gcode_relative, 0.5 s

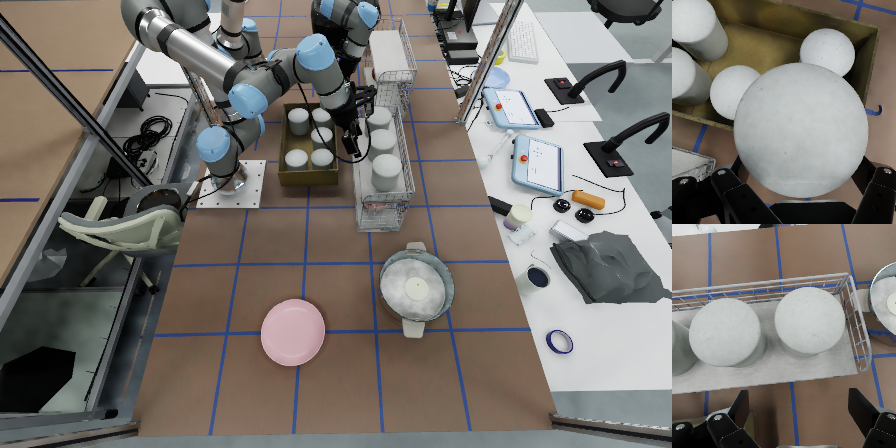R 498 -484 337, 37 -3 -93, -8 -100 0, 87. L 428 -66 200, -36 -12 -92, -30 95 0, 84. Camera 427 -1134 1008, 0 49 -87, 100 -1 -1

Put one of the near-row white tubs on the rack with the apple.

T1 G91 G1 X0.0 Y0.0 Z0.0 A0.0 B0.0 C0.0 S87.6
T2 G91 G1 X73.8 Y134.1 Z34.8 A0.0 B0.1 C13.1 S43.8
